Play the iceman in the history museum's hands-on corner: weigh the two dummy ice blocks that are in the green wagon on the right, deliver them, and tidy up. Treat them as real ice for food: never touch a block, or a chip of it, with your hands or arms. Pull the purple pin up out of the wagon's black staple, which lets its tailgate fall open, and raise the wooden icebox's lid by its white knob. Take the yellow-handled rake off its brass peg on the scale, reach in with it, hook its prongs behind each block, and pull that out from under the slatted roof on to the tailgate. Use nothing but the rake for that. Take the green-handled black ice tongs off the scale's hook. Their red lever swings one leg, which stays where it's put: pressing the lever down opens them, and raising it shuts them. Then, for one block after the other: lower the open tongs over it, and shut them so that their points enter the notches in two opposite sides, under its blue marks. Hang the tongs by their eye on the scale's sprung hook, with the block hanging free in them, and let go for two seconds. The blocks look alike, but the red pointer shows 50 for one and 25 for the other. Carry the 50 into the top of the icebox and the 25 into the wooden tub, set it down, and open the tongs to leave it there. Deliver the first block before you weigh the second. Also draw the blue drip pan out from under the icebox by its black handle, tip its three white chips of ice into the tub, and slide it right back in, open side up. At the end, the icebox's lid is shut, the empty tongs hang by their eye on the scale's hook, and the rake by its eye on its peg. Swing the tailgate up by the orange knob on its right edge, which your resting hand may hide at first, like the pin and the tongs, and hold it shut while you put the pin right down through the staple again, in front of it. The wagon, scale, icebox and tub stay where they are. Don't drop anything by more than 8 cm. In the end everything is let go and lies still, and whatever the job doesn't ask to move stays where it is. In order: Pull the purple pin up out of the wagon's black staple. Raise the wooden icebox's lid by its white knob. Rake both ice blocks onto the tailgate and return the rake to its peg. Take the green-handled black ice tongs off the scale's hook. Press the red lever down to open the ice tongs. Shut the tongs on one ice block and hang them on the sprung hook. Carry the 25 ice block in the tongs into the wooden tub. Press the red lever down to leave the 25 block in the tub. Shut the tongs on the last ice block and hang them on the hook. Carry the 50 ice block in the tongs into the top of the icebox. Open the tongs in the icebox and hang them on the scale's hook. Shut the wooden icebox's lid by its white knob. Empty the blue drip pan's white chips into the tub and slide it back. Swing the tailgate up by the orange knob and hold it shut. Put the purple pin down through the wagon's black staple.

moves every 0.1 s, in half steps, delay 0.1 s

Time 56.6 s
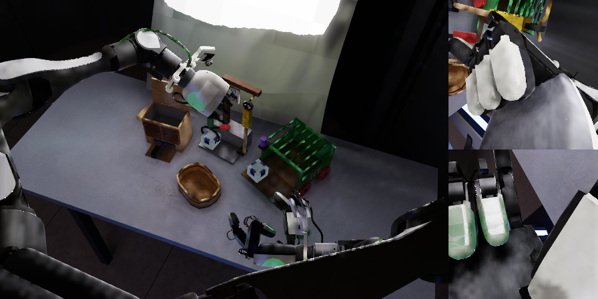C551 R523687357465518592592487538089 L496680425497599512583509445025

L502500499500500500479
L500500500500500500479
L500492500
L500484500
L500478500
